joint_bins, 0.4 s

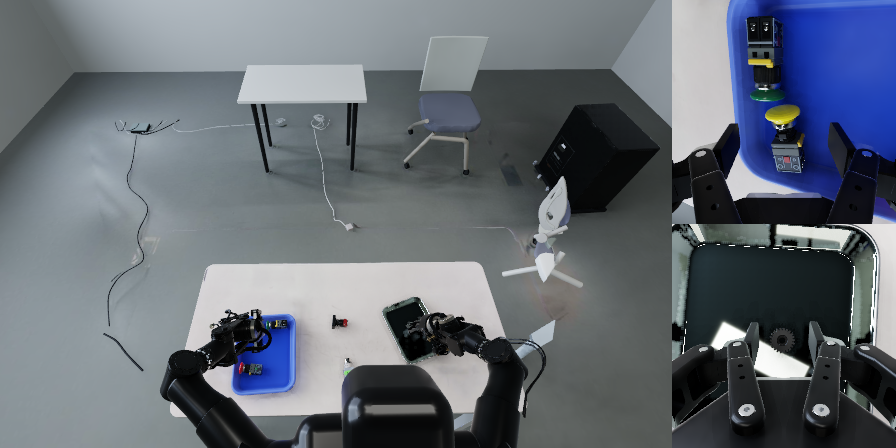R joints 71 -25 -29 55 110 -15 -3, 483 -229 20, 43 21 -88, 44 -90 0, 45. L joints -72 44 15 -79 -32 24 24, 416 352 78, 35 1 -93, -93 -11 -35, 73. Camera -44 71 1294, 62 1 -78, 2 -100 0

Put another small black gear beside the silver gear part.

128 128 128 128 128 128 128 133 132 134 124 130 120 127 127 214
